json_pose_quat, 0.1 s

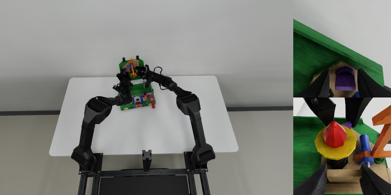R 549 38 190, 48 88 -3, 5 1 100, 40. L 540 126 183, 99 10 -1, -4 51 86, 32. Camera -126 -9 991, 50 -1 -87, -2 -100 1
{"right": {"position": [0.549, 0.038, 0.190], "rotation": [0.158, 0.190, 0.691, 0.679], "gripper": 0.040}, "left": {"position": [0.540, 0.126, 0.183], "rotation": [0.592, 0.321, 0.635, 0.379], "gripper": 0.032}}

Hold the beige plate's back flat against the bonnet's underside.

{"right": {"position": [0.548, 0.040, 0.191], "rotation": [0.158, 0.187, 0.691, 0.680], "gripper": 0.000}, "left": {"position": [0.519, 0.121, 0.189], "rotation": [0.597, 0.327, 0.627, 0.380], "gripper": 0.031}}
